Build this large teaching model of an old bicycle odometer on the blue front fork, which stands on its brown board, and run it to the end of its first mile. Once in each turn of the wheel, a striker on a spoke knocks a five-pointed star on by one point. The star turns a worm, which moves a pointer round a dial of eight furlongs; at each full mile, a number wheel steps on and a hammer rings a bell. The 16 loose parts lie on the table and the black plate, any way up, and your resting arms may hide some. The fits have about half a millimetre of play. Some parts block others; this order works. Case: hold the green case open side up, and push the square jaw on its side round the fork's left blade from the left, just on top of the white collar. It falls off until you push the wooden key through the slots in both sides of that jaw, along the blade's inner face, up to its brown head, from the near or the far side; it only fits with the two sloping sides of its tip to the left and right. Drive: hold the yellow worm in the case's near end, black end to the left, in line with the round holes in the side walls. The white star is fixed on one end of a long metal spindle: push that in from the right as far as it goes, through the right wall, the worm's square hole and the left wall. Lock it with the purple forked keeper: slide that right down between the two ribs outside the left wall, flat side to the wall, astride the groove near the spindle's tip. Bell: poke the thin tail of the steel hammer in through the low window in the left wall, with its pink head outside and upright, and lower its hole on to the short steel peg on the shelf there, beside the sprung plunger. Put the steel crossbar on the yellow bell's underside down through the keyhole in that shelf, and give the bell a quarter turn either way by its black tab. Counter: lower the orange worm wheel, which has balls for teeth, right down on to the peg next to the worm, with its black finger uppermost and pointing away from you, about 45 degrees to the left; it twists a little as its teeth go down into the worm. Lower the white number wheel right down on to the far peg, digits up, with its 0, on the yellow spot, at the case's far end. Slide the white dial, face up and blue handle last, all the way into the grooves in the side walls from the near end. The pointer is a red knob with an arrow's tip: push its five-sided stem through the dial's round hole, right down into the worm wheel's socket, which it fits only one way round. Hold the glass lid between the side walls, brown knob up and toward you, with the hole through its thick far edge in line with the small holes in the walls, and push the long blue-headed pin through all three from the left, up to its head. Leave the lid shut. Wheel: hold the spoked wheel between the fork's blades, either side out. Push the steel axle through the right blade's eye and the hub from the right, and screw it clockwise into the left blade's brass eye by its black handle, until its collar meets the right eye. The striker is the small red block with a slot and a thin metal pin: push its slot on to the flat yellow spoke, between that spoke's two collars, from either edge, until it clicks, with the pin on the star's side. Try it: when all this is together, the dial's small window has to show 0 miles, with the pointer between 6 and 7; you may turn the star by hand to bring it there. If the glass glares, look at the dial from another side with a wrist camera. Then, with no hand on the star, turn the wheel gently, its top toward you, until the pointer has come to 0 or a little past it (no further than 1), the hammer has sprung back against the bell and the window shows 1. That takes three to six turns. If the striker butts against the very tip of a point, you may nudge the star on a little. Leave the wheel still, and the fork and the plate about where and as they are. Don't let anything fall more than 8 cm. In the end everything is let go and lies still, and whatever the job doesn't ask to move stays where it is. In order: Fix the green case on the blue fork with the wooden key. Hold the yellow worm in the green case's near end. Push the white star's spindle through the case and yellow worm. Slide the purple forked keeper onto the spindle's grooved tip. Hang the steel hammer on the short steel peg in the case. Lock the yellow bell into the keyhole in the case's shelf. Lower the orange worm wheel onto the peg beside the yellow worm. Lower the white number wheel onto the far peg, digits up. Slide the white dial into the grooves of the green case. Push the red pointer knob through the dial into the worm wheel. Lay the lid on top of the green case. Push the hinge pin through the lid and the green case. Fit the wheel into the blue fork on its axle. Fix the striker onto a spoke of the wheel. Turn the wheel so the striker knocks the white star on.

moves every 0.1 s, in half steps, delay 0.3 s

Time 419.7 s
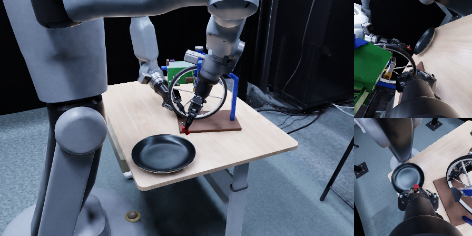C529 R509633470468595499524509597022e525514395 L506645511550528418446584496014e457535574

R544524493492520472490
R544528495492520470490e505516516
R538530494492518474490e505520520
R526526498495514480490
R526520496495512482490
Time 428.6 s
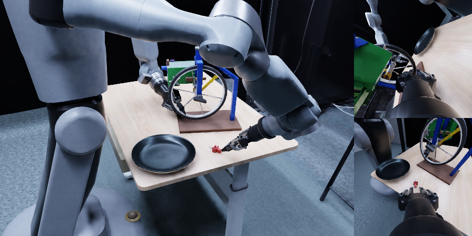C529 R539650464444570545562499578027e524537395 L506645511550528418446584496014e457535574

R490510507
R492510505
R492510507
R492510505
R492508505e493518492
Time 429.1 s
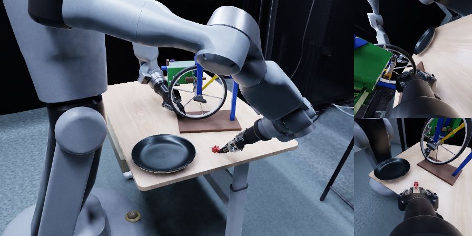C529 R537652465444570545562499579027e523541394 L506645511550528418446584496014e457535574

R494506502e493516490
hold
R500500498500500500474
R500500498498500500474
R500500496498500500485
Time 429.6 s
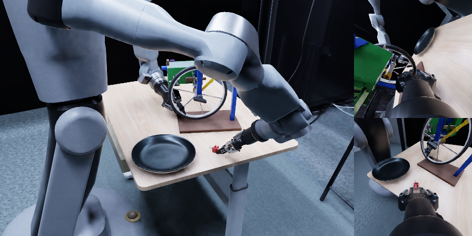C529 R536654467444570545562499579027e522543393 L506645511550528418446584496014e457535574

R500500498500500500492
R500500498500500500492
R502500498500500500492
hold
hold
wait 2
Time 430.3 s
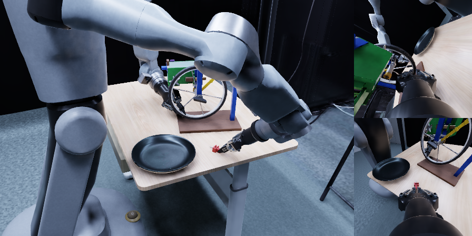C529 R536654466444570544562500579009e522542393 L506645511550528418446584496014e457535574

R500468500
R500438500
R501414512498506504492
R496408524495510510492
R492402535493516516492e496470476
R495398542491520519492e497474478
R495398544491522519492
